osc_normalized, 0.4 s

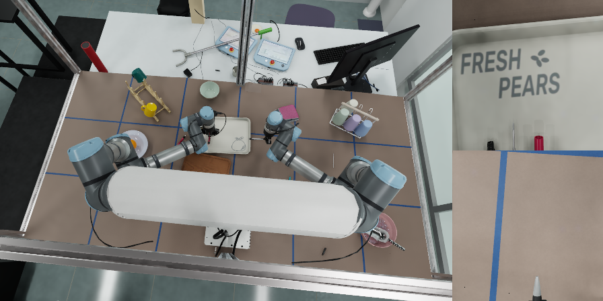R 528 -204 96, 3 0 -100, -100 -8 -3, 10. L 548 166 38, -1 0 -100, -3 -100 0, 9. Camera -146 8 1650, 35 2 -94, 8 -100 1

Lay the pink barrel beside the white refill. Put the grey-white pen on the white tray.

[0.008, 0.026, 0.000, 0.001, -0.011, 0.009, 0.99, 0.004, 0.000, -0.024, -0.004, -0.003, 0.000, 1.00]
